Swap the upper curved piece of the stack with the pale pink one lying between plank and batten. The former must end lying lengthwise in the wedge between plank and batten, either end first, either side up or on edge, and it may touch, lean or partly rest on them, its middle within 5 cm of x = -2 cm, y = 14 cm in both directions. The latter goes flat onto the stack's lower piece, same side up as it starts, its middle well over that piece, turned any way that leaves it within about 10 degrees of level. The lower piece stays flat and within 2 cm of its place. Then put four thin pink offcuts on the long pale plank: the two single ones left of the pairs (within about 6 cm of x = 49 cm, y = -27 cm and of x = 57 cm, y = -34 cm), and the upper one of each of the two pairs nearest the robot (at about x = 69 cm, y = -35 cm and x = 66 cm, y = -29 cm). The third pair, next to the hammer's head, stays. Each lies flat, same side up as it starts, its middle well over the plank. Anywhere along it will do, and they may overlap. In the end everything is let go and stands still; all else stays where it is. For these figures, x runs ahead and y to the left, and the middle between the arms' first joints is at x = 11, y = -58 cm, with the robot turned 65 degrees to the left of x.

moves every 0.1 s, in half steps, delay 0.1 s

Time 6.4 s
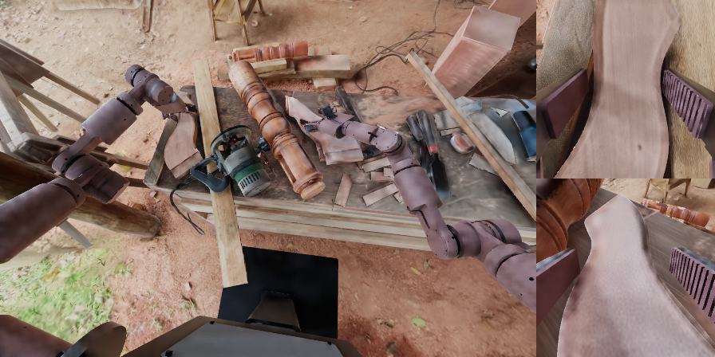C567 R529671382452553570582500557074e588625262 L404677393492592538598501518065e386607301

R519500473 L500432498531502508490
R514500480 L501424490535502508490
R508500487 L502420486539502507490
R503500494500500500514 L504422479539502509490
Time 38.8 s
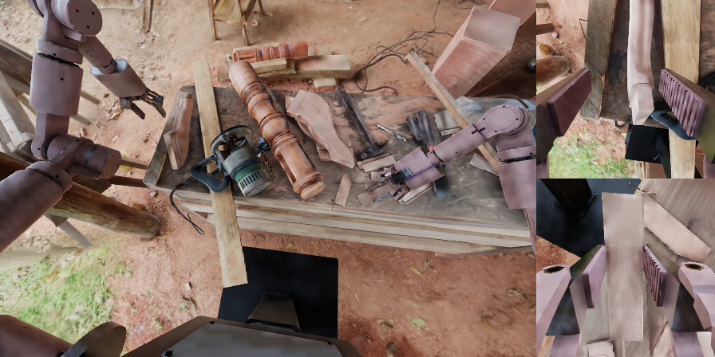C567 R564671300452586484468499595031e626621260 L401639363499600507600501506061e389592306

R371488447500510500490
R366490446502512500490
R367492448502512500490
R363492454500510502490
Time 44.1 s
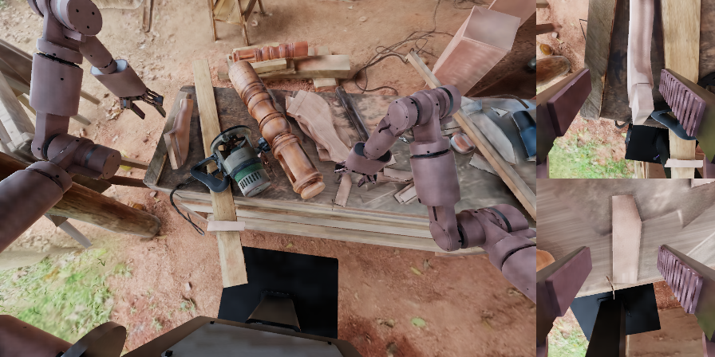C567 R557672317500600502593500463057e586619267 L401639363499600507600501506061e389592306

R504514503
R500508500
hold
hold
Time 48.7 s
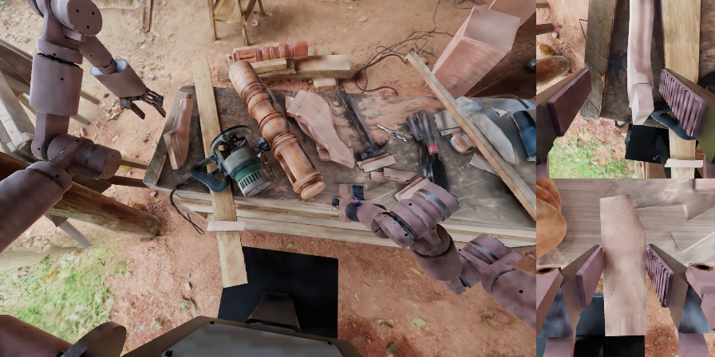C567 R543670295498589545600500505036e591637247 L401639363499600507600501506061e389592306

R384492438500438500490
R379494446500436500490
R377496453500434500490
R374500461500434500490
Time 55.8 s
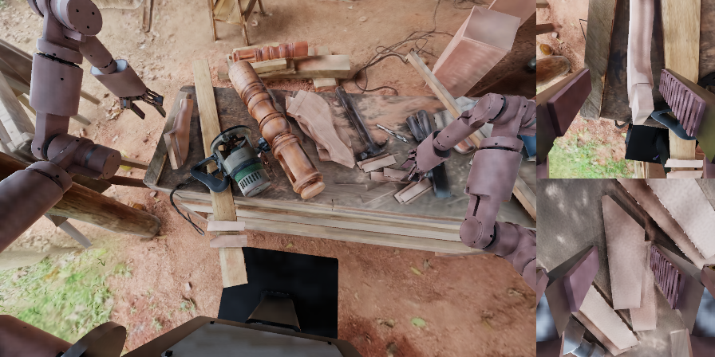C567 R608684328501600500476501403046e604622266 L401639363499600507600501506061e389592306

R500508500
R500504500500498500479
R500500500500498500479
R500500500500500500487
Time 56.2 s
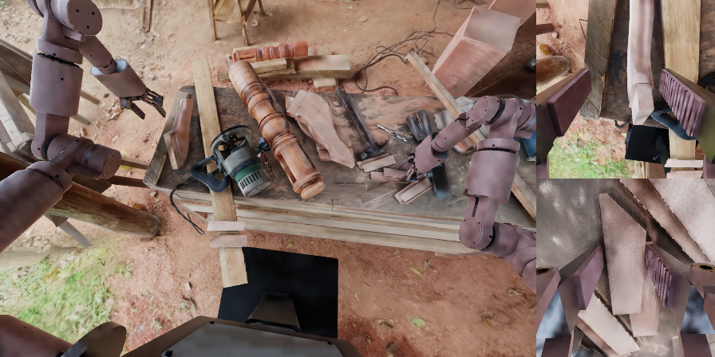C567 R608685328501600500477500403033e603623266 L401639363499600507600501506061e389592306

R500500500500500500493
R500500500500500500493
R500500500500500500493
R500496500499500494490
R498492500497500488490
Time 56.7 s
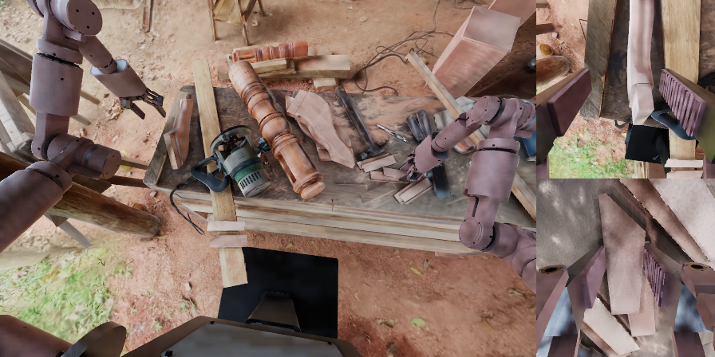C567 R608685328504600500476501403033e602622267 L401639363499600507600501506061e389592306

R498494500495500478490
R498496500494500468490
R496496500492498467490
R494494501492498469490
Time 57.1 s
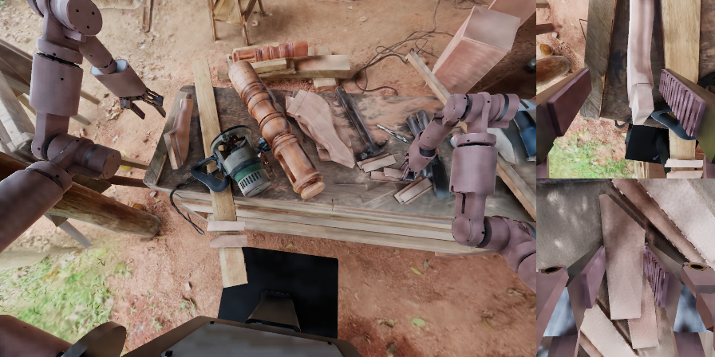C567 R608684327526596494476501403033e596618269 L401639363499600507600501506061e389592306

R496494500493500475490
R496496500496498480490
R498492500497498490490
R498486500
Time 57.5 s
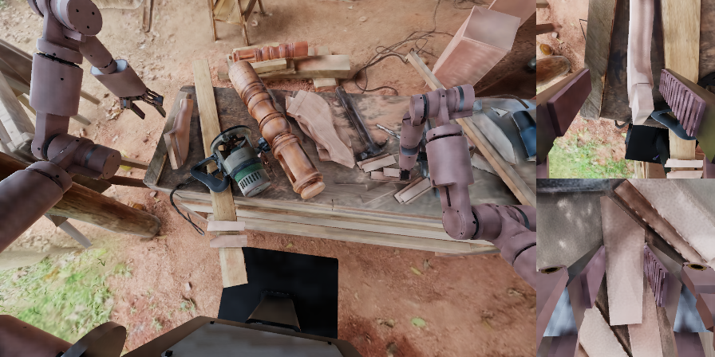C567 R607683327537593491477500403033e591614271 L401639363499600507600501506061e389592306

R500480502
R500480500
R500488500
hold
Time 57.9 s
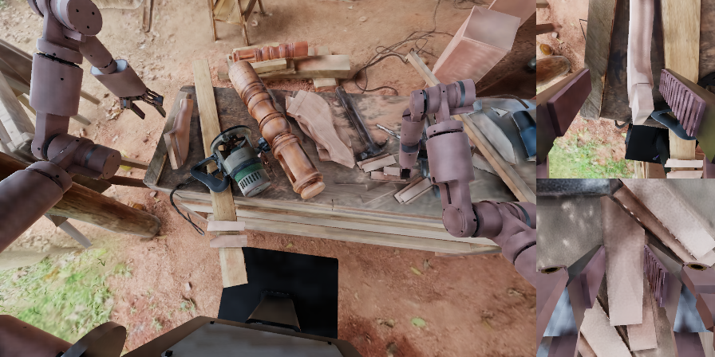C567 R607680327536593491477500403033e590613272 L401639363499600507600501506061e389592306

hold
hold
R496490497500496500490
R489482495500490500490
R470472486502476500490
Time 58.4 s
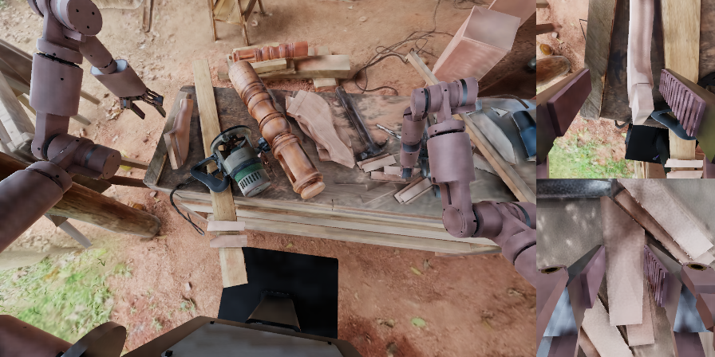C567 R606678327537593493480500402033e590615270 L401639363499600507600501506061e389592306

R453466476502464498490
R427470463502448498490
R408472455500434500490
R390484445500426500490
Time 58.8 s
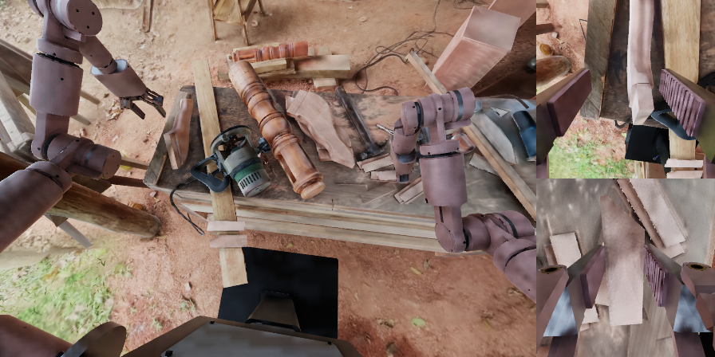C567 R589670318537592511525501403033e589624262 L401639363499600507600501506061e389592306

R384494440502422498490
R377498437502418500490
R375496437502418500490
R375496437502418500490
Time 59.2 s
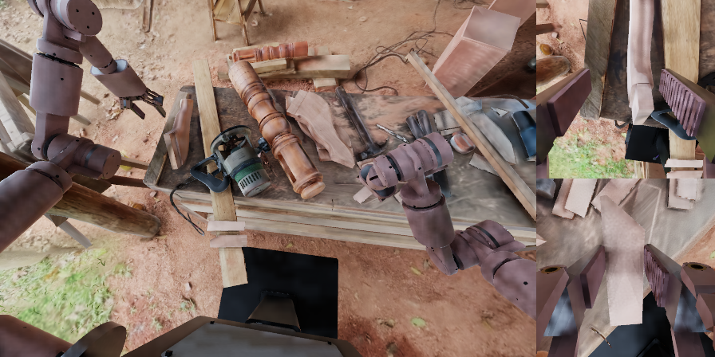C567 R566669307527592530571501430033e588630256 L401639363499600507600501506061e389592306

R375494437502418500490
R377494435502418498490
R375496435502418498490
R374498439500418500490e476504485
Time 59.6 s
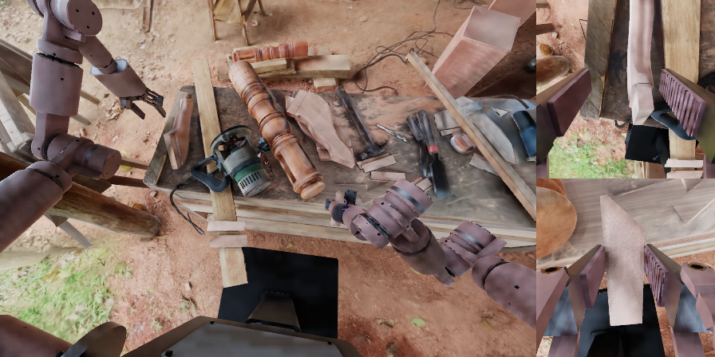C567 R535669291503591541600500493033e584632251 L401639363499600507600501506061e389592306

R374498441500416502490e476502489
R372500441500416502490
R372502443502416500490
R372504445502416500490
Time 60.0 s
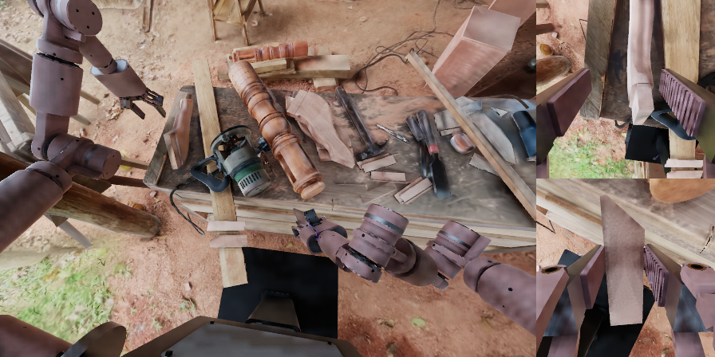C567 R507669278477591535583500555033e579631251 L401639363499600507600501506061e389592306

R372504445500416502490
R373504447500416502490
R373504447500416500490
R383510454500426500490
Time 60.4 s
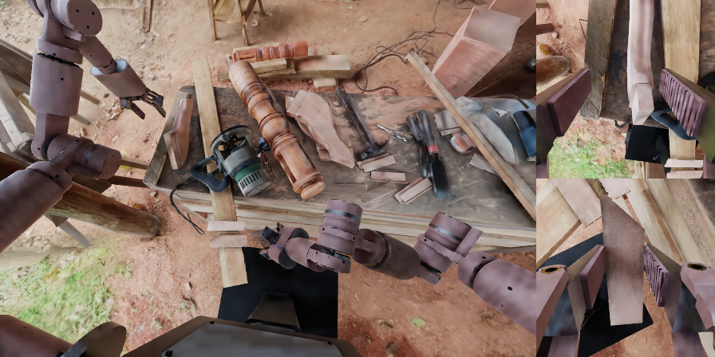C567 R480670267459590515533500594033e571625253 L401639363499600507600501506061e389592306

R392514461500436502490
R412524473500452502490
R427532481500464500490
R450534488500478500490
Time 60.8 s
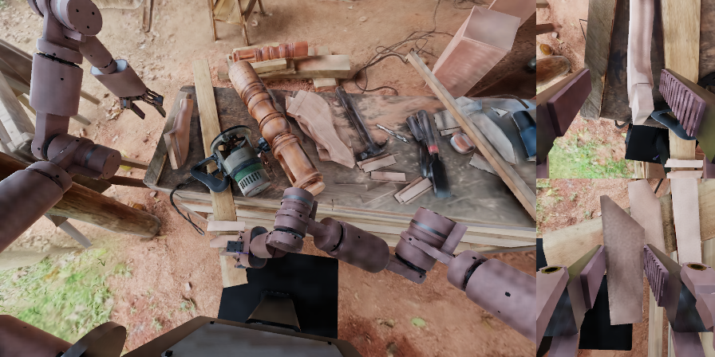C567 R464676262457590501501499600033e562620253 L401639363499600507600501506061e389592306

R467532494500490500490
R484526498
R494518497
R498510498
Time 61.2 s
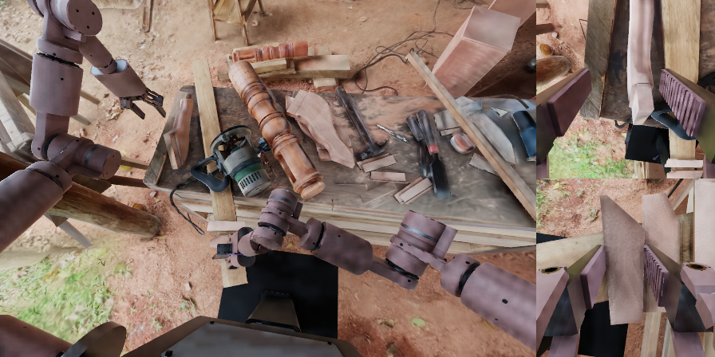C567 R459681261456590499496499600033e557618251 L401639363499600507600501506061e389592306

R500506500
R500504500500500500514
R500502500500500500513
R500500500500500500510
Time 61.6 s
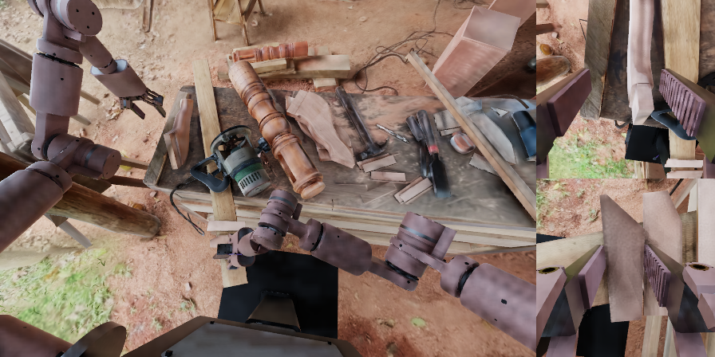C567 R459681261456590499497499600043e557618250 L401639363499600507600501506061e389592306

hold
hold
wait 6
R502490500
R504480500
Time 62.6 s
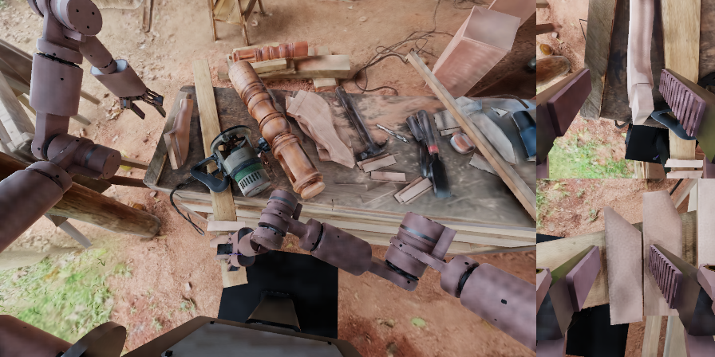C567 R459681261457590499496499600043e558618251 L401639363499600507600501506061e389592306

R523464503500508498500
R543450507500514498500
R576450515500528496500
R603454522497542494500
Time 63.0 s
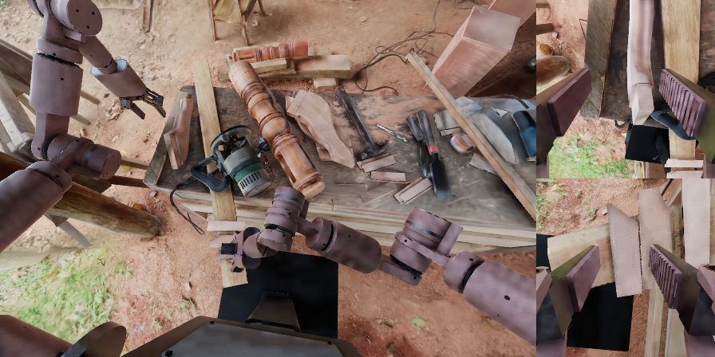C567 R469671262459591504509500600043e563619254 L401639363499600507600501506061e389592306

R625470533497554492500
R638484541497562490500
R647496546495568491500
R649502550493572491500
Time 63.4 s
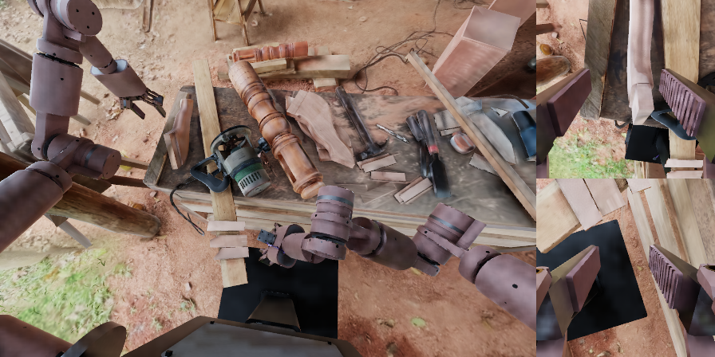C567 R498667270470594517553501585043e576624257 L401639363499600507600501506061e389592306

R649506550493572491500
R649504550493572491500
R649502552491570493506
R650502554490570497506
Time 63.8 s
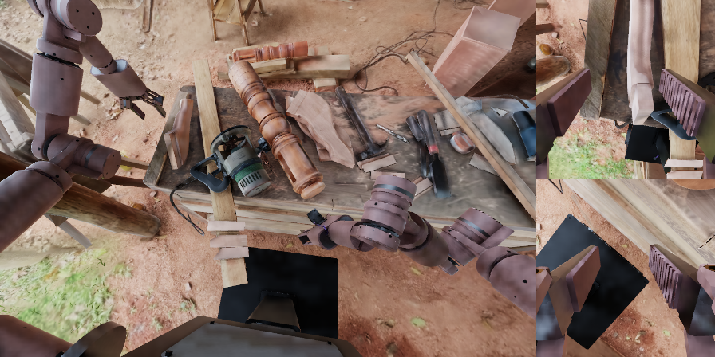C567 R534668283489597523592502539046e592629257 L401639363499600507600501506061e389592306

R650500556488570501506
R648500556488570501500
R650498556488570501505
R650498554488570503500
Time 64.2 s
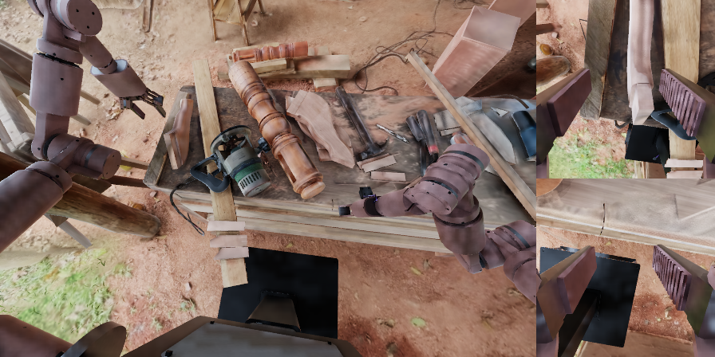C567 R565667295497598517599505487052e607629258 L401639363499600507600501506061e389592306

R650498554488570503505
R650498554486570504500e579476506
R648498554486570504505e576468509
R650496556488570501500
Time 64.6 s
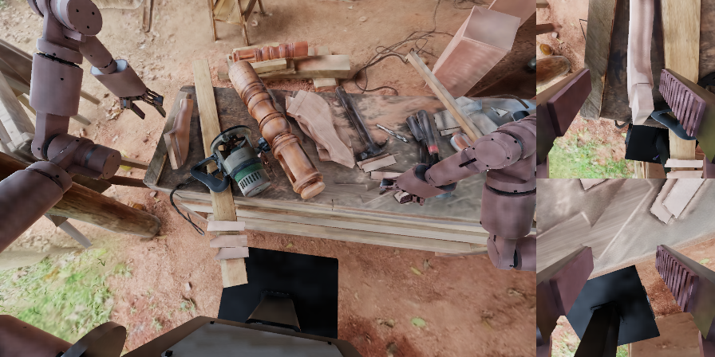C567 R597667307501600507579504438056e621626258 L401639363499600507600501506061e389592306

R629504547490560501500
R610510539492550503500
R574516527494534503500
R546520516496522500500
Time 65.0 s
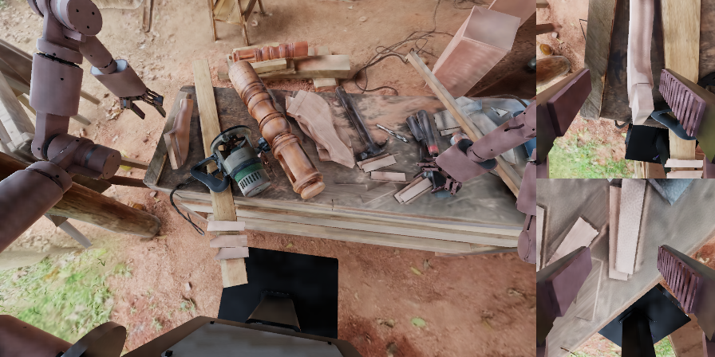C567 R617669314501600502556501417057e628622259 L401639363499600507600501506061e389592306

R519518506498510500500
R504514501
R500508500
hold
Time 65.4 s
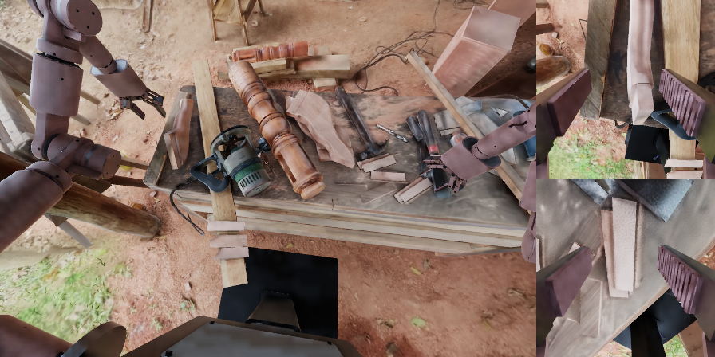C567 R619672315501600502552501415057e629621259 L401639363499600507600501506061e389592306

hold
hold
R500508500500500500487
R500514500500500500487
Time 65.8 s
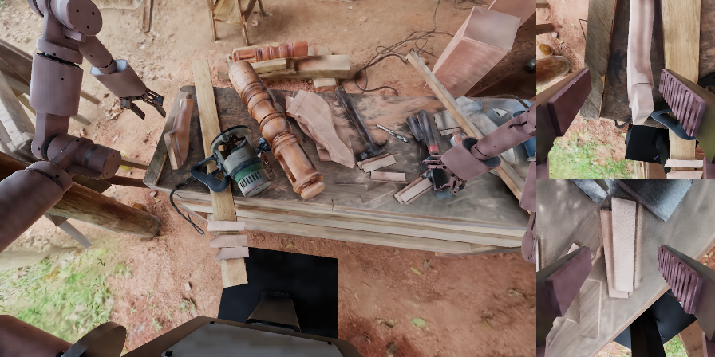C567 R619672315501600502552501415054e629622259 L401639363499600507600501506061e389592306

R498528498498502500482
R496540499498502500490
R496544499500500500494
R496544499
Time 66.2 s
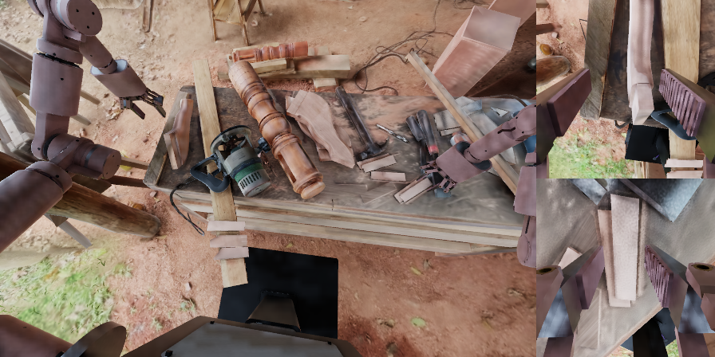C567 R618680315501600502551501414036e628624257 L401639363499600507600501506061e389592306

R498534496
R498522496
R500514500
R500508500
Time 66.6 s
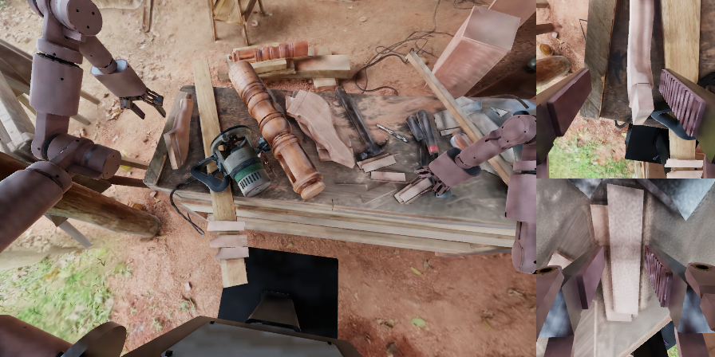C567 R618685315501600502551501414036e627627255 L401639363499600507600501506061e389592306

R500504500500500500483
R500500500500500500483
R500500500500500500489
R500500500500500500493
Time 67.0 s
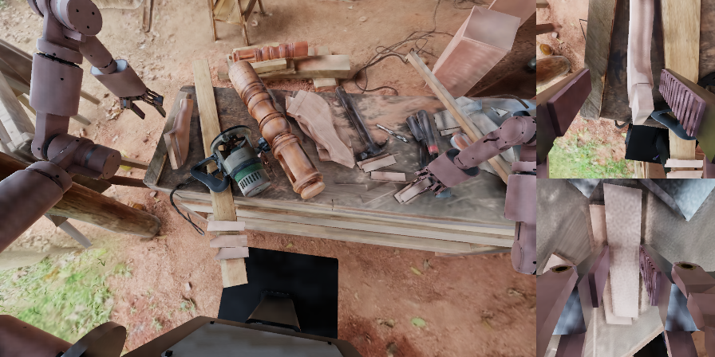C567 R618685315501600502551501414026e627627255 L401639363499600507600501506061e389592306

R500500500500500500493
R500500500500500500493
R500496500503500494490
R498492500506500487490
R498494498513500476490
R498496498520500467490
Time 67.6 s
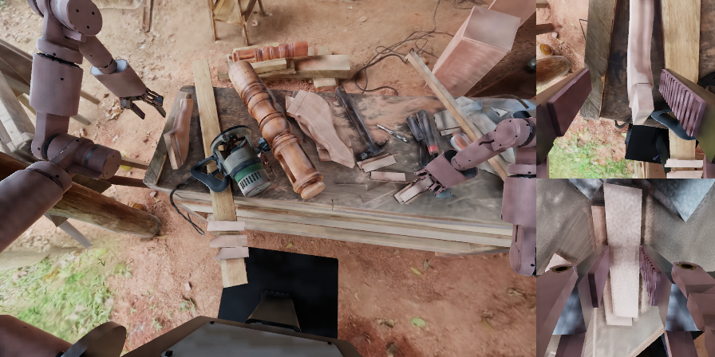C567 R618684315511599507551500414026e626629253 L401639363499600507600501506061e389592306

R498498498522500465490
R498498498520498465490
R496498499515498474490
R496500499512498480490
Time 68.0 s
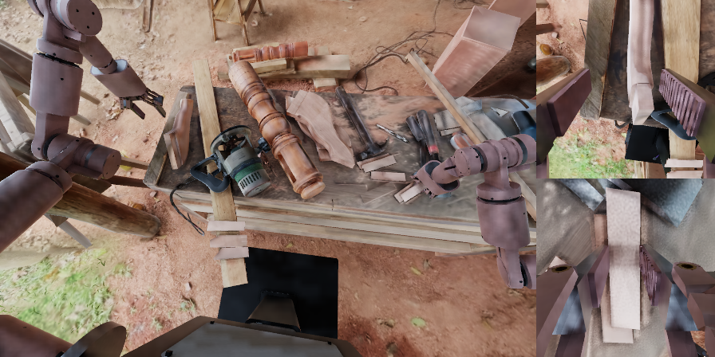C567 R618683315536591522551500414026e623633249 L401639363499600507600501506061e389592306

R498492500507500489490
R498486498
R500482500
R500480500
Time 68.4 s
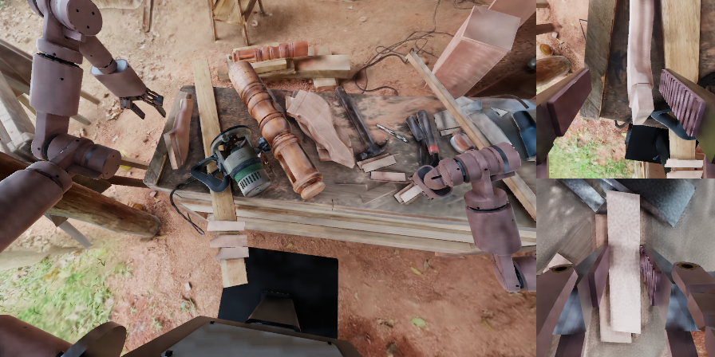C567 R617682314539589523551500414026e622634248 L401639363499600507600501506061e389592306

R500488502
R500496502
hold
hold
